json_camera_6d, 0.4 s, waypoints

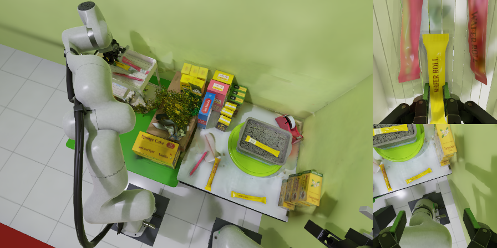R 386 310 553, 15 14 98, 82 54 -21, 91. L -391 -342 1093, 0 36 93, -42 85 -32, 23. Camera 1134, 0 -36 -93
{"right": {"position": [0.386, 0.310, 0.553], "rotation": [0.554, -0.831, 0.036, 0.818, 0.537, -0.205], "gripper": 0.091}, "left": {"position": [-0.391, -0.342, 1.093], "rotation": [0.907, 0.392, -0.154, -0.422, 0.848, -0.322], "gripper": 0.023}}

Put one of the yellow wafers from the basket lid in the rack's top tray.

{"right": {"position": [0.386, 0.311, 0.553], "rotation": [0.555, -0.831, 0.037, 0.818, 0.537, -0.206], "gripper": 0.091}, "left": {"position": [-0.391, -0.341, 1.090], "rotation": [0.907, 0.392, -0.153, -0.421, 0.848, -0.322], "gripper": 0.023}}
